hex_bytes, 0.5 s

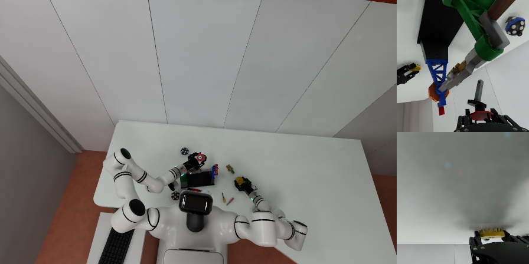R 293 1408 486, -39 50 78, -90 -1 -44, 48. L 46 1196 542, 69 37 62, -59 -21 78, 42. Camera 1423, 2 86 51, 100 -3 0

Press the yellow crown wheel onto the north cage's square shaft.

8067EC7F97FC7FB812F49800800800800800800FFF
